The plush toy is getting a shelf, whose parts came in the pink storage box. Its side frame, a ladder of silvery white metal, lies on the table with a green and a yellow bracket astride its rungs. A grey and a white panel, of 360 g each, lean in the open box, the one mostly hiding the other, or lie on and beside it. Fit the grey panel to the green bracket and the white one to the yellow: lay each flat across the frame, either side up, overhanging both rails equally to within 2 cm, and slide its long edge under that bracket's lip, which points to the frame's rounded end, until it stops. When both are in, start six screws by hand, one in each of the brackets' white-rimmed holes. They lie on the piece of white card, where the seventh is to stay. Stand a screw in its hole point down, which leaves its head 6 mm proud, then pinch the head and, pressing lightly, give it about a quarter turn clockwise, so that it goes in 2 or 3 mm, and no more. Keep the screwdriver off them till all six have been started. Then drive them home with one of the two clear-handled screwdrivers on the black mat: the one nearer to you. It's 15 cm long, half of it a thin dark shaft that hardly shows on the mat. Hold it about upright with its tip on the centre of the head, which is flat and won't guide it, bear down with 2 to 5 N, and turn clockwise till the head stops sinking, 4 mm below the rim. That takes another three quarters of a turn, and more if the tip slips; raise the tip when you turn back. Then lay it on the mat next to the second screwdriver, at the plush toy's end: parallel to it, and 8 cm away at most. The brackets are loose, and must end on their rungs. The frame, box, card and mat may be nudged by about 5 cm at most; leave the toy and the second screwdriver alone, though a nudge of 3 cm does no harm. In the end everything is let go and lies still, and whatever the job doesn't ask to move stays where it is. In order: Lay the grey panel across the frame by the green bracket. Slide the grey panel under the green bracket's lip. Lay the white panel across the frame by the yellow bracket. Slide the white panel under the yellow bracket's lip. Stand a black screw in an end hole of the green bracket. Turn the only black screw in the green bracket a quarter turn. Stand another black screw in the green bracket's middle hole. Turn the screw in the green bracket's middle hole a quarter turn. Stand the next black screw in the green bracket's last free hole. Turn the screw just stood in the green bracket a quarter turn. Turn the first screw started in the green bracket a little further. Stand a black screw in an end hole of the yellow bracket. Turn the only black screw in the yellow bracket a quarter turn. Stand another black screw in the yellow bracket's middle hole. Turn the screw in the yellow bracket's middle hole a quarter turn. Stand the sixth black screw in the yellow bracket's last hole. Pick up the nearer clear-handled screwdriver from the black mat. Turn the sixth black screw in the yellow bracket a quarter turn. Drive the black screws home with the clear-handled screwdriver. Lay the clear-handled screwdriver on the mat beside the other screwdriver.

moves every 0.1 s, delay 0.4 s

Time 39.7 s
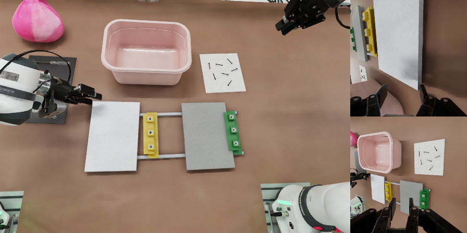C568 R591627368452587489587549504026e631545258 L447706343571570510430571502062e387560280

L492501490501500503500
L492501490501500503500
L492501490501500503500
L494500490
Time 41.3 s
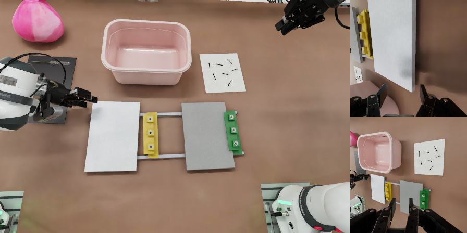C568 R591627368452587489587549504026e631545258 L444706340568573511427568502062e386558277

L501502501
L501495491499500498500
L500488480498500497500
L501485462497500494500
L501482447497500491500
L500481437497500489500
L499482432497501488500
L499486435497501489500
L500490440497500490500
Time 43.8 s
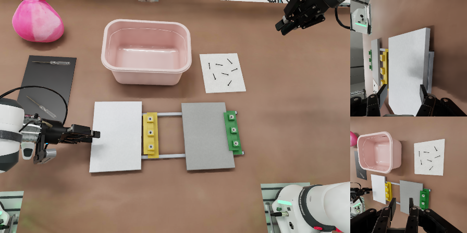C568 R591627368452587489587549504026e631545258 L453704305582557507443582497062e385554269

L511509498498501502500
L512509498498501503500
L510508498499501503500
L509507497499501503500
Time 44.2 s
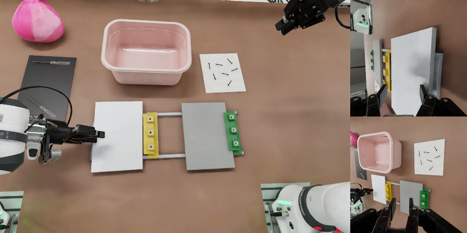C568 R591627368452587489587549504026e631545258 L457703305582556507444583497062e386554269

L506507497498501503500
L505507497498501502500
L504507497
L504507497
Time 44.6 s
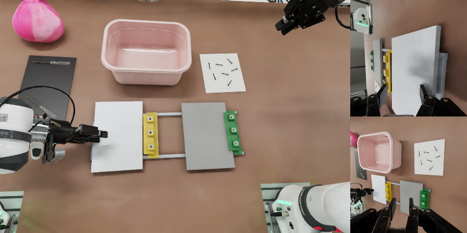C568 R591627368452587489587549504026e631545258 L459703306582557507443582497062e387554269

L495505497
L486503496
L478496496
L471489496
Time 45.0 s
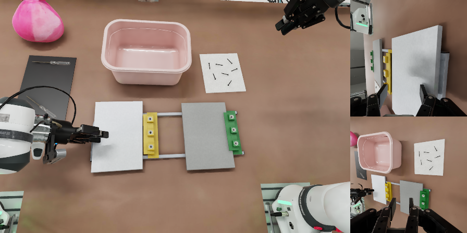C568 R591627368452587489587549504026e631545258 L460703305582557507443582498062e387554269

L472489495
L475488494
L481488493
L486488493
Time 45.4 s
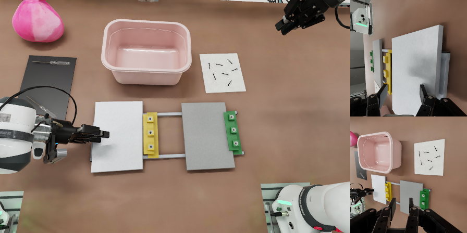C568 R591627368452587489587549504026e631545258 L459703306582557507443582497061e387554269

L488488494
L488488495
L490488496
L494488499
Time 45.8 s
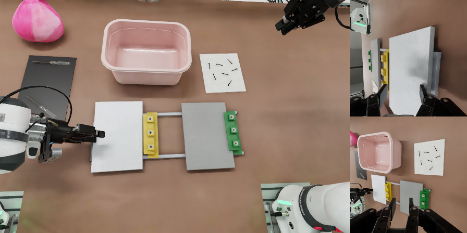C568 R591627368452587489587549504026e631545258 L456703306581559507442581496061e386554268

L499489501
L502492501
L503496501
L503500500
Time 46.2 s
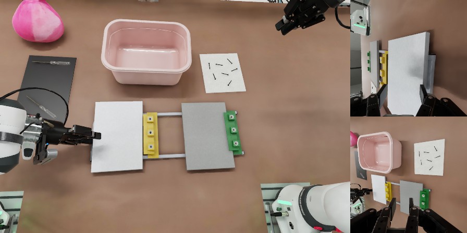C568 R591627368452587489587549504026e631545258 L453703304580559505441580495061e385553266

L503502500
L502503500
L502503500
L501504500
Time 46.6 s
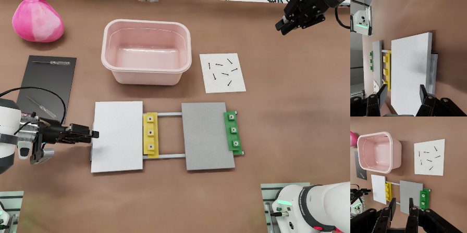C568 R591627368452587489587549504026e631545258 L452700304581558506442581496061e383551263

L501504500
L501504501
L501504501
L501504501
L501504501
L501503501
L501502502
L502501503
L502500503
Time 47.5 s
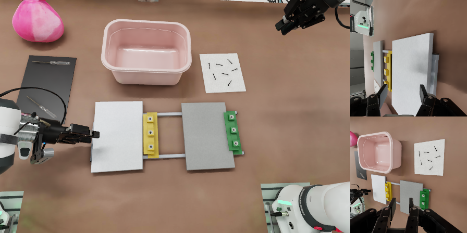C568 R591627368452587489587549504026e631545258 L453700304581558506442581496061e383551263

L501500502
hold
hold
hold
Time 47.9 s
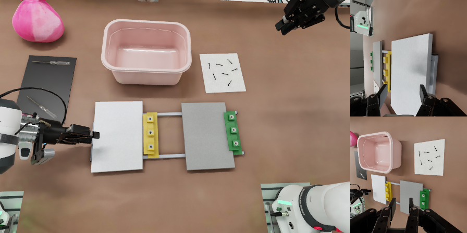C568 R591627368452587489587549504026e631545258 L453700304581558505442581496061e383552264

L496495501509508508500
L492489502518515516500
L488487505528527525507
L488481506534535531507
L488481506535542533510
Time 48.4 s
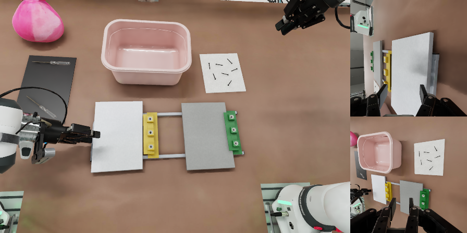C568 R591627368452587489587549504026e631545258 L453701304581558505442581497061e383552264

L488485507534546533500
L489491506528545531505
L490497506523543528500
L492501505518539525500
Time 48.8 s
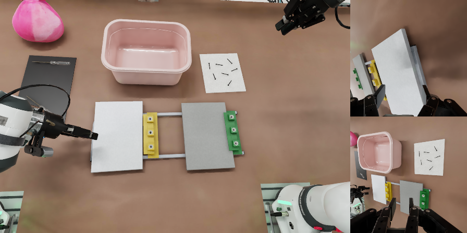C568 R591627368452587489587549504026e631545258 L448701307560580500427555540069e384550259

L490505502514538524500
L490509500511536523500
L490511501509534522500
L491512502507531520506
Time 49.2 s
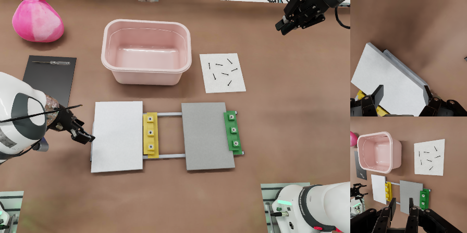C568 R591627368452587489587549504026e631545258 L446700310537593499442524578074e384549255

L492512502504528518506
L495511502502522514507
L501510504501516510500
L506511503500509505500
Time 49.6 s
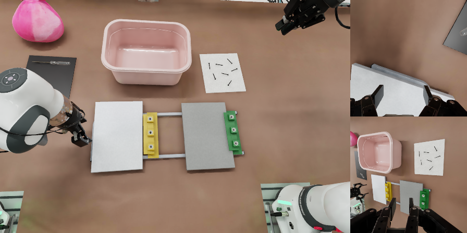C568 R591627368452587489587549504026e631545258 L444702310517599500468506595074e385550256

L508513501500503502500
L508516500
L509518500
L510516501
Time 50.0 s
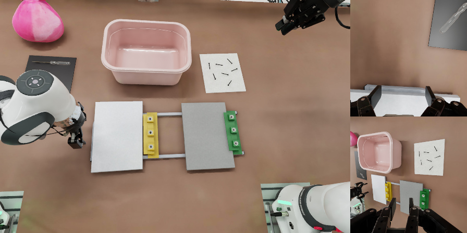C568 R591627368452587489587549504026e631545258 L440706311501600500492500600081e386551260

L511513501
L511509501
L511506502
L513502502
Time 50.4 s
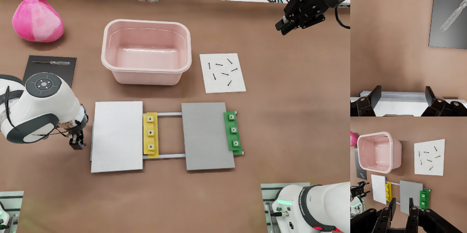C568 R591627368452587489587549504026e631545258 L440711311499600498494502600081e389553265

L515500502502499499500
L517499502502499499500
L518498502502499499500
L519498500
